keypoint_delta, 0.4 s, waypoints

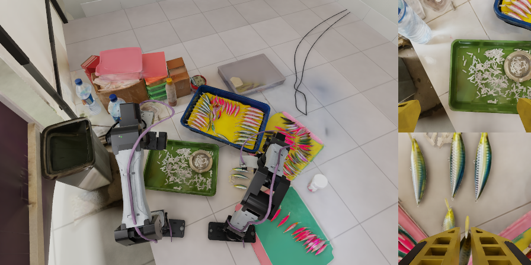R 275 925 329, -11 99 -1, 11 2 99, 10. L -182 686 364, 1 89 45, 100 1 -5, 94. Camera 994, 1 87 50, 100 -1 0

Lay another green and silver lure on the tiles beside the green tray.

R502534504501500508498499498 L500500500505500500496500500
